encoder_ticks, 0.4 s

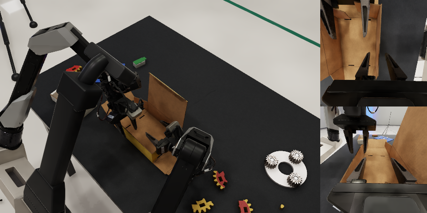R joints 19 118 -45 -70 66 -31, 337 -30 73, 0 100 -4, 100 0 1, 70. L joints -50 99 -71 21 -2 48, 268 28 76, -2 -48 -88, -100 1 2, 40. Camera -106 -516 964, 45 47 -76, 72 -69 0
2265,3387,1538,1254,2802,1694,70,1483,3174,1240,2285,2027,2597,40

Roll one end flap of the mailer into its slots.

2263,3389,1541,1251,2802,1700,70,1557,3106,1227,2346,2017,2674,40
